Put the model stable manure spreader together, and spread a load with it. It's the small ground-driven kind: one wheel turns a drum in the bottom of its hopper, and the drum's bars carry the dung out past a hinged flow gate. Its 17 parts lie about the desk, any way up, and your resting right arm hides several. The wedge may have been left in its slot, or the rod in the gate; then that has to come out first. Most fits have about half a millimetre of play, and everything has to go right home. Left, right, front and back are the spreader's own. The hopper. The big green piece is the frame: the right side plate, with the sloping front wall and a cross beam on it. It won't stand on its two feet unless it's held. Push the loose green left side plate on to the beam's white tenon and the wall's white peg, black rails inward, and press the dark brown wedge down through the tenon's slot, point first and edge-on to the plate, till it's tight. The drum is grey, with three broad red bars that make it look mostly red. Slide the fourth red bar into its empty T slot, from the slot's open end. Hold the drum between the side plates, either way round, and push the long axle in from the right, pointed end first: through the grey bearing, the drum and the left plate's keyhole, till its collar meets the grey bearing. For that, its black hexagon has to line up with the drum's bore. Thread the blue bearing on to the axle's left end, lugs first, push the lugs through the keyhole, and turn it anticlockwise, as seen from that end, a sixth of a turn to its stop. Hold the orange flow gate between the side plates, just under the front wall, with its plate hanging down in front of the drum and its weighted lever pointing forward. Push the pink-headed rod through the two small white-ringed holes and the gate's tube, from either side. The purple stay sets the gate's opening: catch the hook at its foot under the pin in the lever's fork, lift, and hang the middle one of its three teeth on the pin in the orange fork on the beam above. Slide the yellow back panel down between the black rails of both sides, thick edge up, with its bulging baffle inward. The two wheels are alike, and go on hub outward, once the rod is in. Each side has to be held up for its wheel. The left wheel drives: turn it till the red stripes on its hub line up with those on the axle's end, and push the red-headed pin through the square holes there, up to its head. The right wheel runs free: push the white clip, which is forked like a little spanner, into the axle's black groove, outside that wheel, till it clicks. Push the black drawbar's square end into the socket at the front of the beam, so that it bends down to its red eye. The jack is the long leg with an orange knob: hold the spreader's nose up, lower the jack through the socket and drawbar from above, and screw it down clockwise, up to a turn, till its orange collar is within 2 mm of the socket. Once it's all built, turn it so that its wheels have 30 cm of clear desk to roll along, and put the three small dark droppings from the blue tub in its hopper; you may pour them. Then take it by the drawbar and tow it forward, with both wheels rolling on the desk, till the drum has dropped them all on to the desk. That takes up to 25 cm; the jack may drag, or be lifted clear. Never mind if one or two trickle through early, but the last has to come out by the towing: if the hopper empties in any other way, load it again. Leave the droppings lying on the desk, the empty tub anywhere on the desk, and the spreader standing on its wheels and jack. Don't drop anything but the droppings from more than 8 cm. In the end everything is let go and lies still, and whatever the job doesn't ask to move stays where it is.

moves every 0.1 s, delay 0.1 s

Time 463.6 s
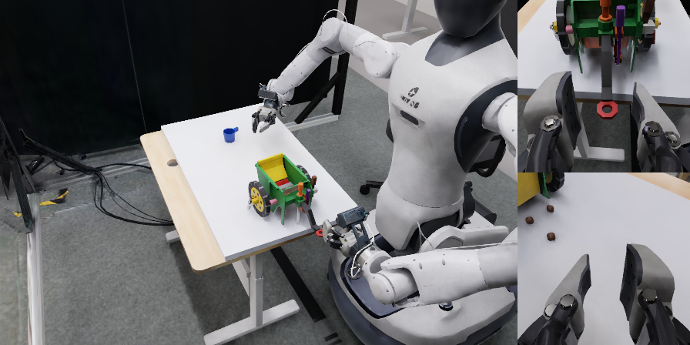C539 R502714573459521411409500542024e576639617 L552707449452508587588500548042e642655378

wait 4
L498515502494500496500
L497528505487500493500
L496530508485500492500
L497525509487500493500
L498517507492500496500
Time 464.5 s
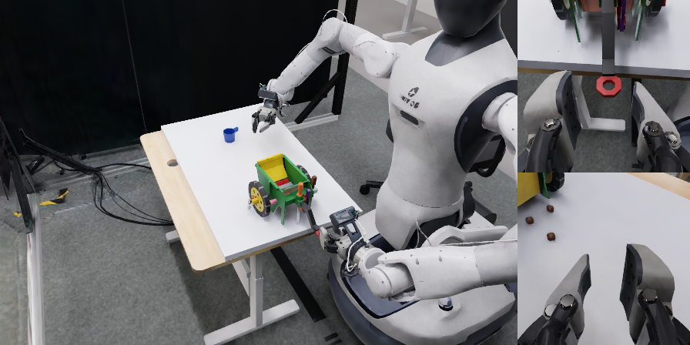C539 R502714573459521411409500542024e576639617 L550718451453529583587501549042e640654378

L497512509497501498500
L495511509498501499500
L495511508
L497510506
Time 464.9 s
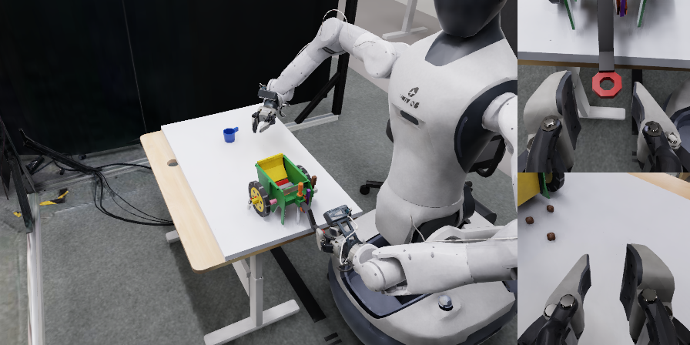C539 R502714573459521411409500542024e576639617 L549724454454535582588502548042e637656379

L499507504
L498504505
L497504506
L497504507
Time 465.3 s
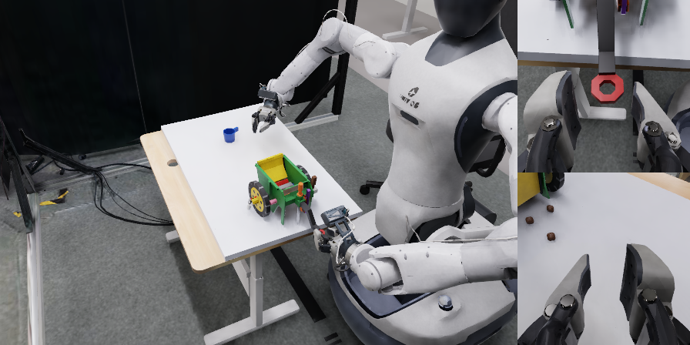C539 R502714573459521411409500542024e576639617 L548725456454535582588502548042e636657381

L497504506
L497504505
L498503503500499499460
L500501501500499499460
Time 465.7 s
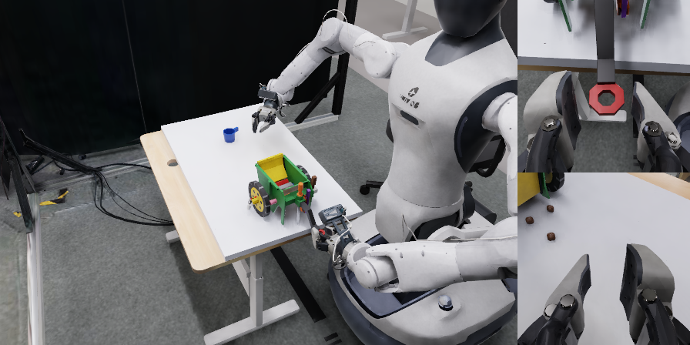C539 R502714573459521411409500542024e576639617 L547727458454535582588502548036e634658382

L501500501500500500472
L500500500500500500474
L500500500500500500474
L500500501500500500474
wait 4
R505498500499505494495 L499494503
R510497500498510488495 L498488505
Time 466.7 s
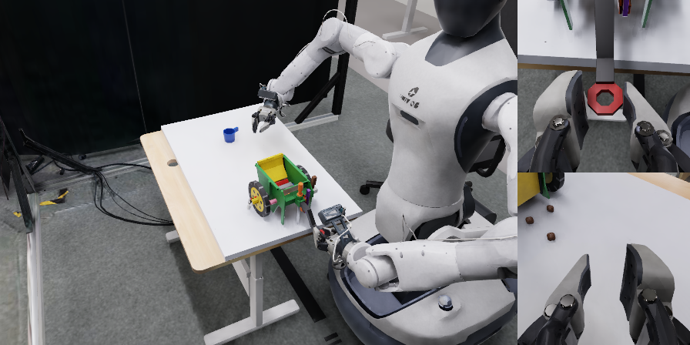C539 R502714573458521412410501543023e576638617 L547727459454536581587501549028e634658382

R515498499498511486491 L494485510
R516498499497511485493 L491485515
R516498499497512485492 L488489520
R516498499498512485495 L487493522
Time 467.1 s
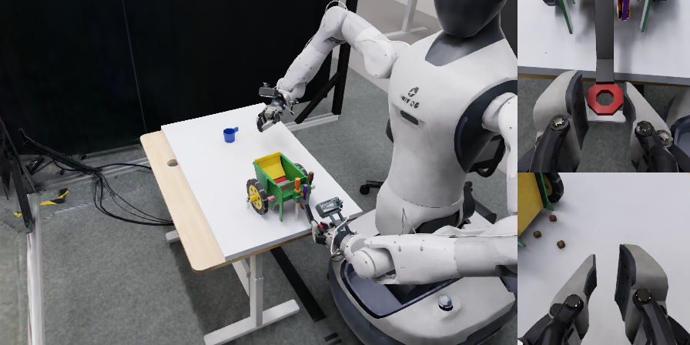C539 R506712573447526419421520558013e579627618 L545724462454537581587501549028e633658382

R516498498498511485495 L487496522
R515497499497511485500 L487497521
R515497499497512486493 L487497521
R515498498497512486500 L486497522
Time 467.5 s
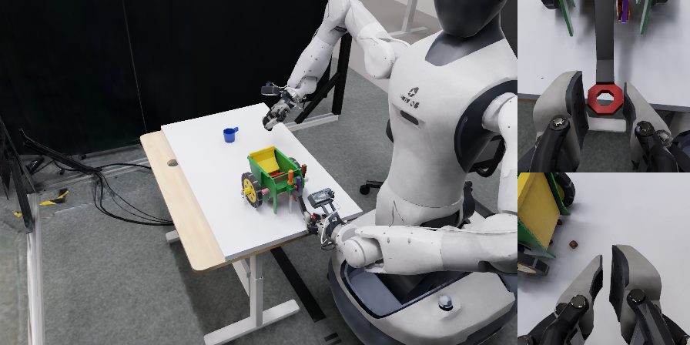C539 R512711573439536429442540571000e581615616 L540723472454536581587501549028e627661386

R515498497497511485500 L486497522
R514498497498511485500 L487497521
R513497496498511486500 L487497521
R512497495497511486500 L487497521e490510514
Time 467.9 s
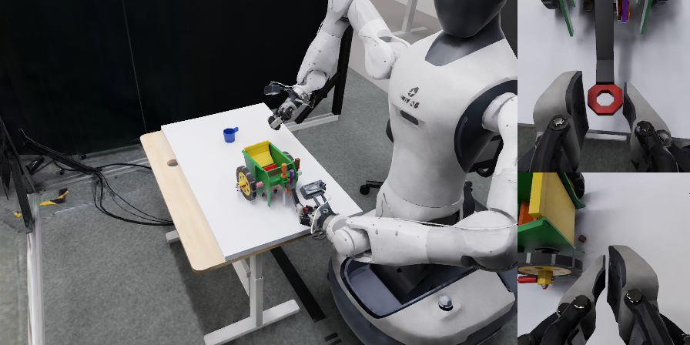C539 R516711573436545438462552577000e582607614 L536723480454536581587501549028e623663390

R511498494497512486500 L487497521e490511515
R511498493497512486500 L487497521
R511498491497511486500 L488499519
R509498491497511486500 L490501517
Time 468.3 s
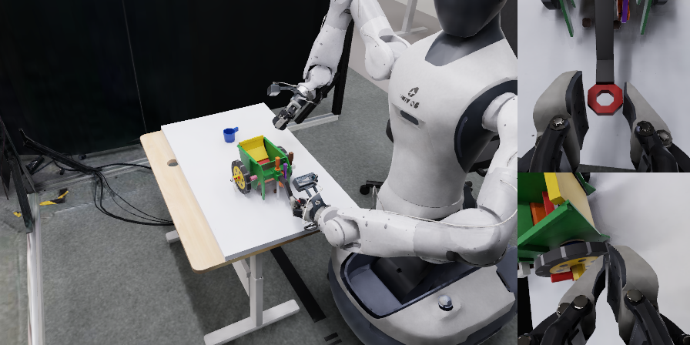C539 R520710571435556448489561579000e582599610 L531723488454536581587502549028e619666396

R508498490497511486500 L492504512
R508499489497511486500 L494506510
R507499488497510486500 L497505505
R506499487497510486500 L499503501
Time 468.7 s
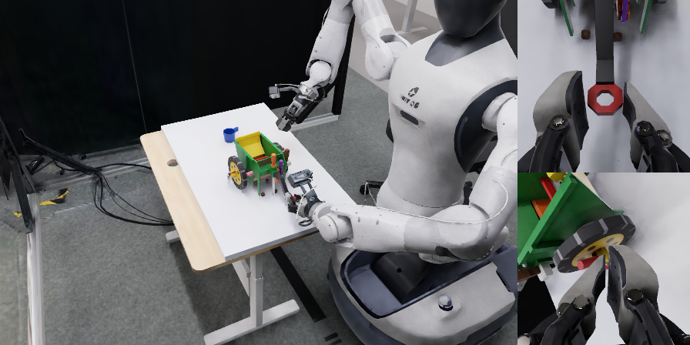C539 R524711568440567457517564575000e583593605 L528724493454535581587501549028e615668400

R505499486498511487500 L500502499
R505500484497511487500
R504500482497511487500
R501499483497511487500
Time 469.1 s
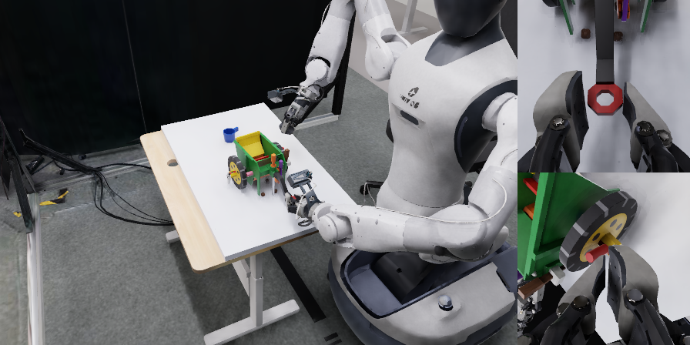C539 R526712564448578464543560567000e583589603 L528724493454536581587501549028e615668401

R501499481496510487500
R500499482496511488500
R501499482497510489500
R500499484497508490500
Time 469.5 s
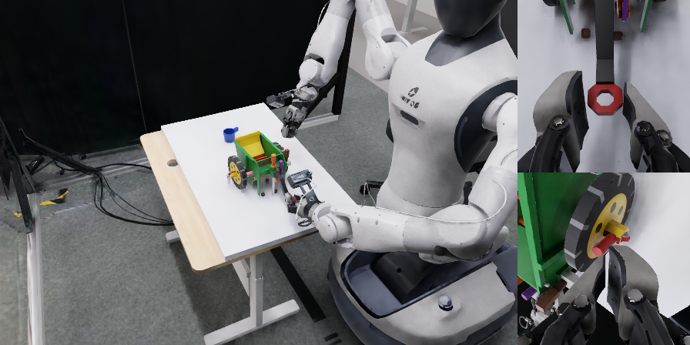C539 R527713558460586470568550553000e583590603 L528725493454536581587501549028e615668401

R499499487497506493500
R498499492499503497500
R499499494499503496500
R501500493498504494500
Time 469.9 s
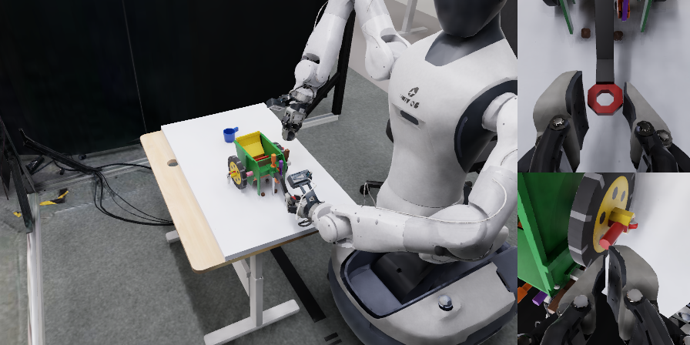C539 R527713555465589470575546548000e582591604 L528725493454536581587501549028e615668401

R500500492498505495500
R500500491499505495500
R500500493499504495500
R499499496
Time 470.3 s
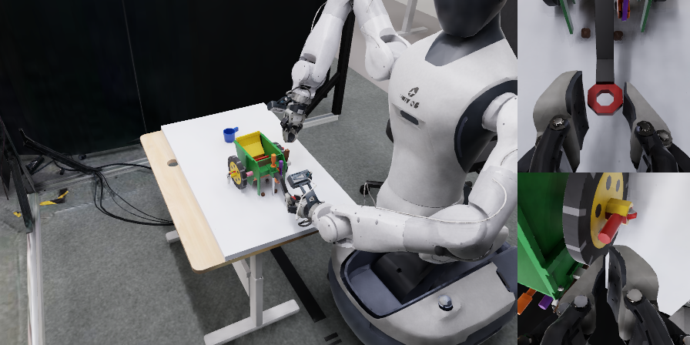C539 R528713552470591471582540541000e581593604 L528725493454536581587501549028e615668401

R498499498
hold
hold
hold
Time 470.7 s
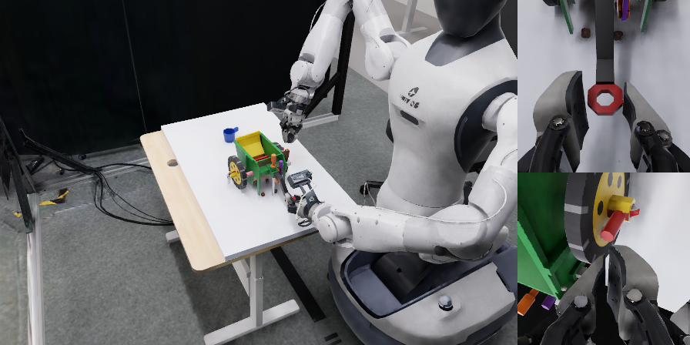C539 R528713551471591471583539540000e581593604 L528725493454536581587501549028e615668401

hold
R497492509 L500502500
R495485517 L500505500
R492481523 L500506500
R492481523 L500507499
R494488515501500501524 L501505499500500499516
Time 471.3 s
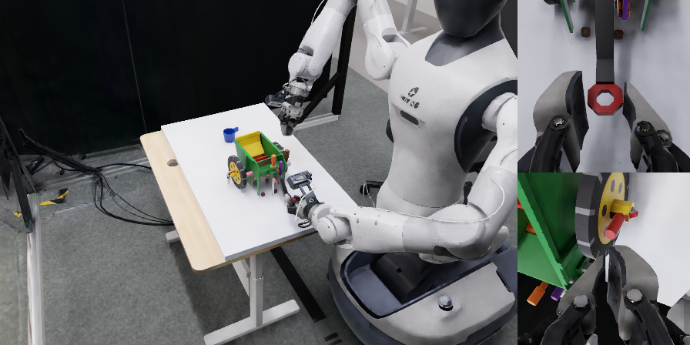C539 R526708557472591470583539540000e585588603 L528726493454535581587502549028e615669401

R497495507501500501524 L501503499500500499516
R500499501500500500518 L501502500500500500513
hold
hold
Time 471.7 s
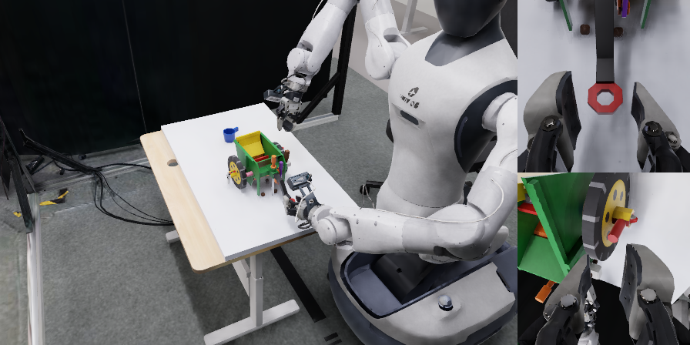C539 R525706560471591471583539540024e587587602 L528727493454535582587501549042e615669401

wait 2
L504493492
L509486484
L509478481503500501500
L507475485506500503500
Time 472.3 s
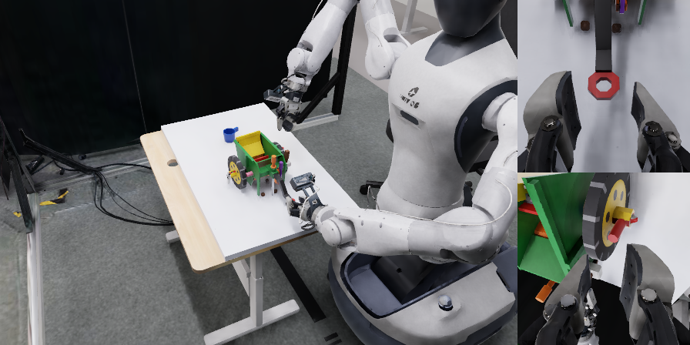C539 R525706560471591471583539540024e588587602 L530724489454535582587501549042e618667398

L504483491504500502500
L503485496505500503500
L502482498508501505500
L501484497508500504500
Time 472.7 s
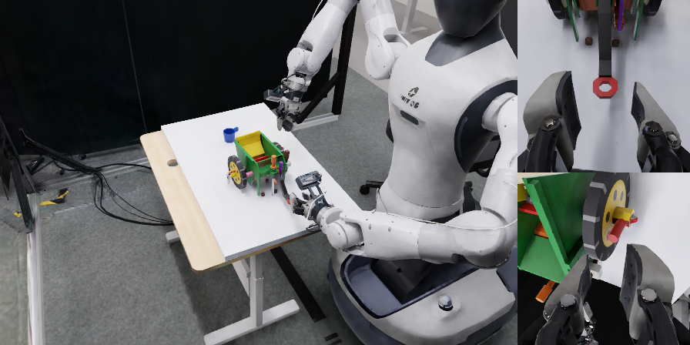C539 R525706560471591471583539540024e588587602 L532716486453525585588501548042e621666394

L500492497504499502500
L500493497504500502500
L501491498505500502500
L500493497504500502500
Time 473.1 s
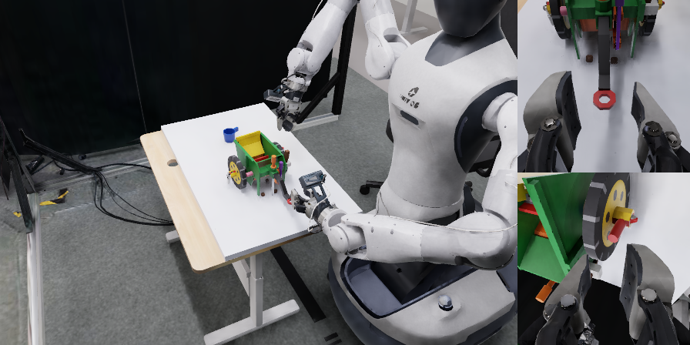C539 R525706560471591471583539540024e588587602 L533711485452517586588500548042e623667393

L500493498503500502500
L500493498503500502500
L500493498504500502500e505505501
L500493498504500502500e505505501
